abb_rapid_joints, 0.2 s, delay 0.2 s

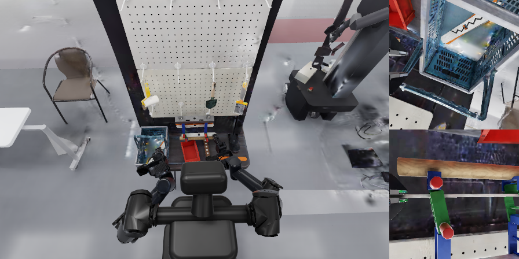R joints -25 -26 56 -69 47 13 -25, 594 -112 168, 93 36 0, 0 1 100, 4. L joints 6 25 -32 -133 97 -63 55, 433 236 264, 81 14 -57, 48 39 78, 21. Camera -156 18 1342, 57 1 -82, 0 -100 -1
T_ROB_R: MoveAbsJ [-25.3,-25.8,55.8,-69.0,47.2,13.5,-24.5], vmax, fine, tool0;
T_ROB_R: g_MoveTo 4.4;
T_ROB_L: MoveAbsJ [5.9,24.7,-31.9,-132.6,96.7,-62.9,54.9], vmax, fine, tool0;
T_ROB_L: g_MoveTo 21.4;

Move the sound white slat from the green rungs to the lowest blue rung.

T_ROB_R: MoveAbsJ [-24.7,-31.2,54.0,-68.7,44.7,8.1,-26.8], vmax, fine, tool0;
T_ROB_R: g_MoveTo 0.0;
T_ROB_L: g_MoveTo 21.9;
